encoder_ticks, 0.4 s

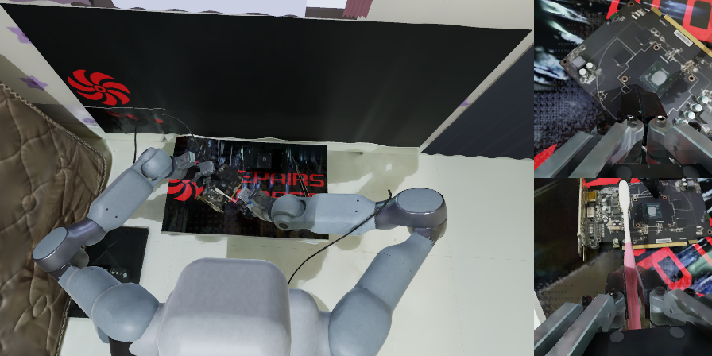R joints 17 53 -85 114 86 -22 21, 398 64 54, 30 55 -78, 88 -48 0, 11. L joints 20 -38 28 -86 -21 27 53, 499 154 14, 16 -56 -82, -96 -28 0, 0. Camera 54 -39 1216, 36 1 -93, 5 -100 1
2245,2648,1076,3340,3023,1793,2285,11,2277,1616,2371,1074,1806,2354,2646,0

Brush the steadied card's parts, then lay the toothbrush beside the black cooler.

2289,2612,1048,3299,2947,1791,2126,0,2269,1623,2372,1064,1803,2369,2653,0
